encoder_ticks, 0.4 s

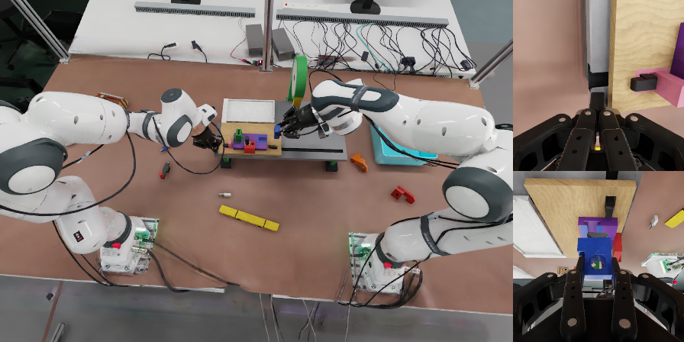R joints 13 0 27 -133 68 143 74, 403 -78 256, -2 71 -70, -100 -5 -1, 33. L joints -51 -2 10 -146 -24 152 -23, 356 186 146, 0 -25 -97, 4 -97 25, 1. Camera -163 -22 1113, 41 2 -91, 7 -100 1
2197,2045,2350,532,2826,3678,2887,33,1468,2026,2166,381,1776,3783,1791,1

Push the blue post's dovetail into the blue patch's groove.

2213,2153,2361,576,2837,3744,2853,0,1465,2030,2166,381,1768,3798,1797,0
